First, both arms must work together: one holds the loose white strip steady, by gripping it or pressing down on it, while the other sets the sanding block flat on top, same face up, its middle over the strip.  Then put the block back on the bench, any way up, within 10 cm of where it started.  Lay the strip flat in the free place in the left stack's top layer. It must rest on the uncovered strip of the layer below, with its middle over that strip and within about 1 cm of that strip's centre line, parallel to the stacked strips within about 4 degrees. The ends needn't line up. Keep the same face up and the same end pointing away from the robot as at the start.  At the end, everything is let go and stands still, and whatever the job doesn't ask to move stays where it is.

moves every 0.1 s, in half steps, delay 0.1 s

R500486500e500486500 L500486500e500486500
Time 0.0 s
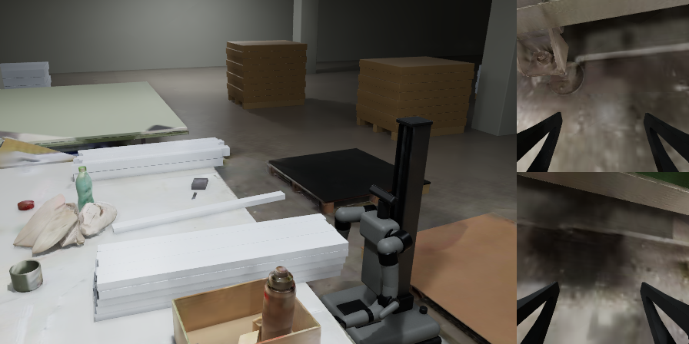C520 R493871773425565486464478591089e607819805 L545872640436566461464519591089e650819693

R500470496e501472498 L502476501e502472501
R500458494e501462496 L504466501e502462501
R500454496e501458498 L502462501e502458501
R500454496e501458498 L503460499e502458501
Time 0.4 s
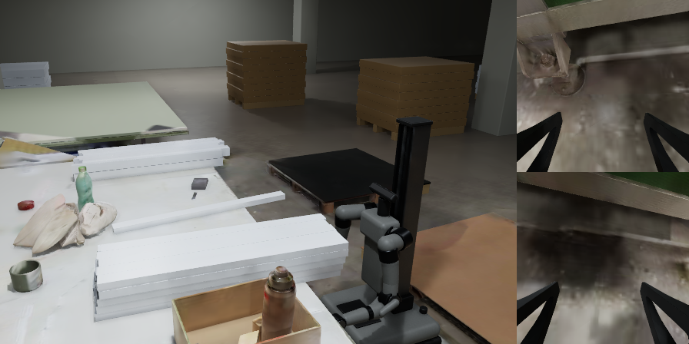C520 R493866773425565486464478591089e607815805 L545867640436566461464519591089e650815693

R499456497e501456498 L503460499e502458501
R500456496e501456498 L504462500e502456501
R500454496e501456498 L504460500e502456501
R499454497e501456498 L503460499e502456501
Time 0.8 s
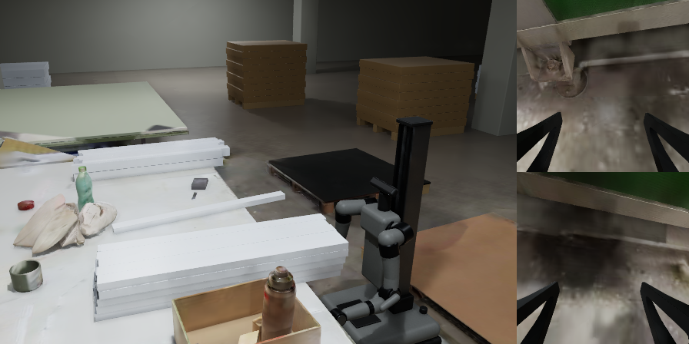C520 R493859773425565486464478591089e607808805 L545860640436566461464519591089e650808693

R499454497e501458498 L503460499e500458500
R500454496e501458498 L502460501e502458501
R500454496e501456498 L502462501e502458501
R500454496e501456498 L503460499e502456501
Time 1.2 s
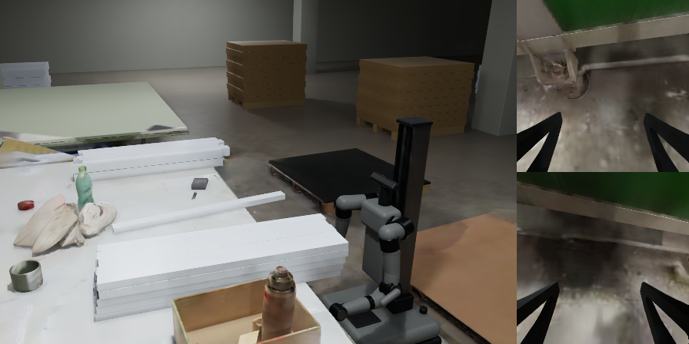C520 R493852773425565486464478591089e607801805 L545853640436566461464519591089e650801693

R500454496e501456498 L504460500e502456501
R500454496e501456498 L504460501e502458501
R499454497e501456498 L503460499e502458501
R499454497e501458498 L503460499e500458500
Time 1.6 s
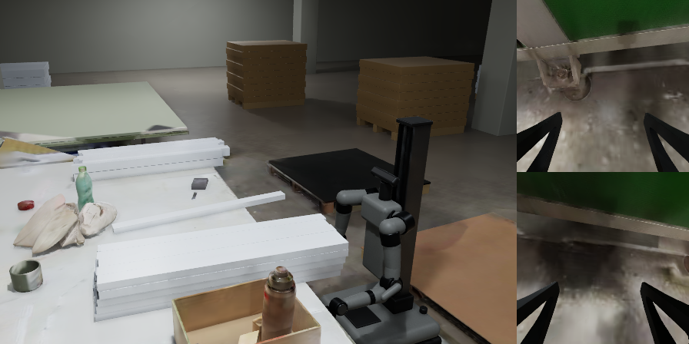C520 R493845773425565486464478591089e607794805 L545846640436566461464519591089e650794693

R499454497e501456498 L502460501e502458501
R501456498e500456500 L502460501e502456501
R501456498e500456500 L503460499e502456501
R498454499e501456498 L503460499e502458501
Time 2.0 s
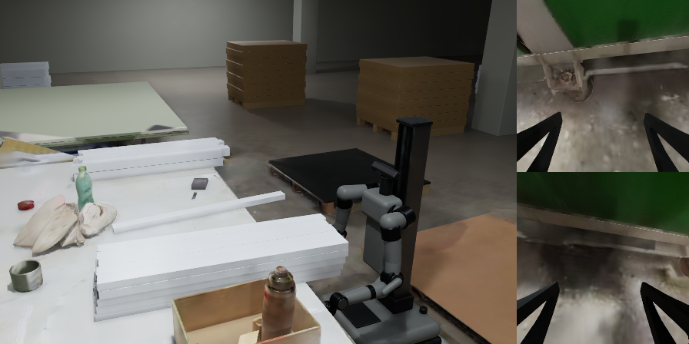C520 R493838773425565486464478591089e607787805 L545839640436566461464519591089e650787693

R499454497e501456498 L504460500e502458501
R499456497e501456498 L504460501e502458501
R499456497e501456498 L502460501e500458500
R499454497e500456500 L503460499e500456500
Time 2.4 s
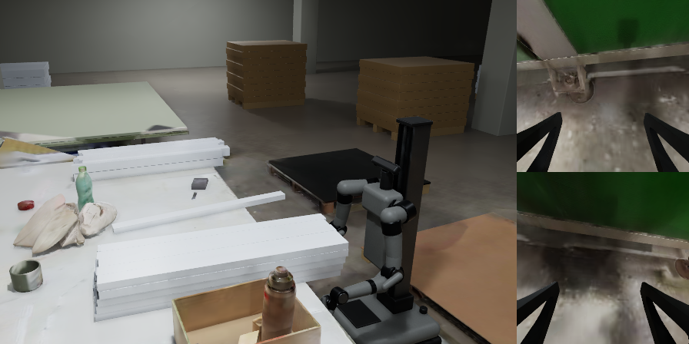C520 R493831773425565486464478591089e607780805 L545832640436566461464519591089e650780693

R499454497e500456500 L503460499e500458500
R499454497e500456500 L503460499e500458500
R499454497e501456498 L502460501e500458500
R499454497e501456498 L502460501e502456501
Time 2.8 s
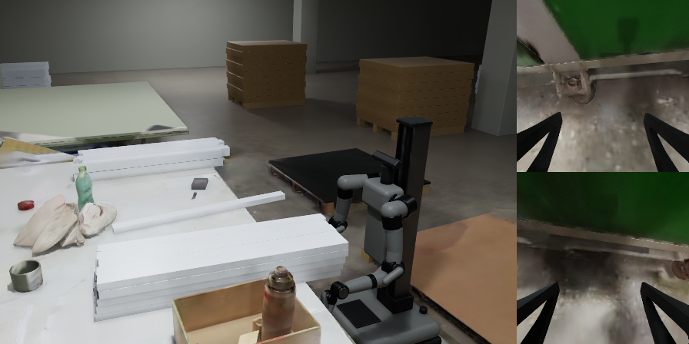C520 R493824773425565486464478591089e607773805 L545825640436566461464519591089e650773693

R499454497e501456498 L503460499e502456501
R499454497e500456500 L503460499e502458501
R499454497e500456500 L504460500e502458501
R498454499e501456498 L504462501e502458501
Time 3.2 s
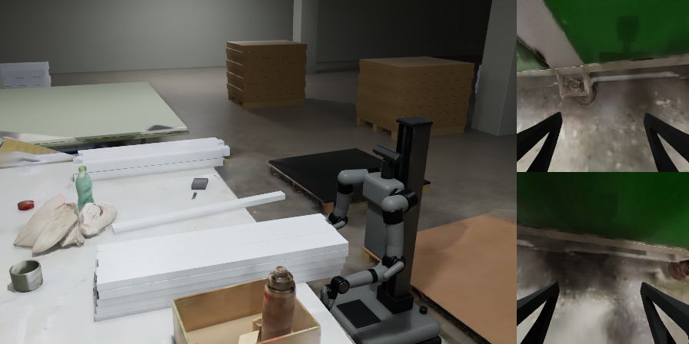C520 R493816773425565486464478591089e607765805 L545817640436566461464519591089e650765693

R499454497e501456498 L502460501e500456500
R499454497e501456498 L503460499e500458500
R499454497e500458500 L503460499e502458501
R499454497e500458500 L502460501e502458501
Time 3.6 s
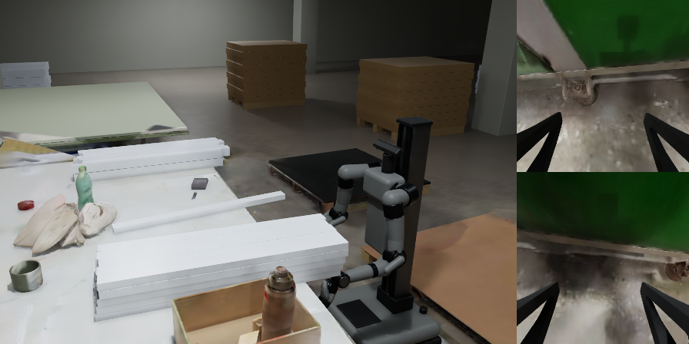C520 R493809773425565486464478591089e607758805 L545810640436566461464519591089e650758693

R500456500e501456498 L502460501e502456501
R499456497e501456498 L504460500e502456501
R500454496e501456498 L504460500e502456501
R499454497e500456500 L503462499e502458501
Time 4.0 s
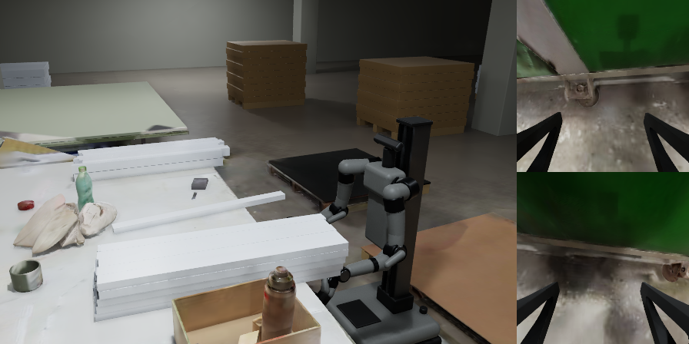C520 R493803773425565486464478591089e607753805 L545804640436566461464519591089e650752693

R499462497e500464500 L503468499e500466500
R498476499e500478500 L502482501e502480501
R499490497e501488498 L503494499e499488502
R501494498e501492496 L504502500e499492502
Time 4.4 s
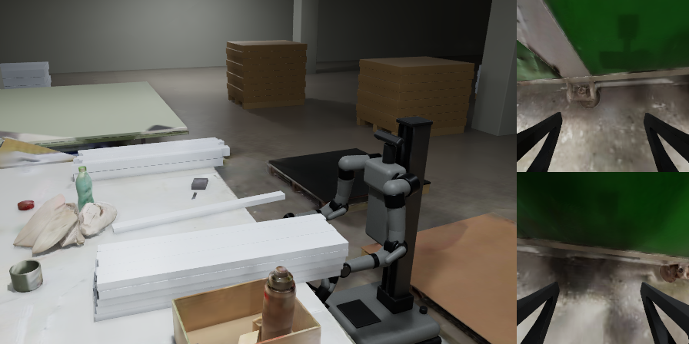C520 R493799773425565486464479591089e607749805 L545800640436566461464520591089e650749693

R500494500e501492496 L504504500e499492502
R501496498e501492496 L504502500e499492502
L504502501
L504504500
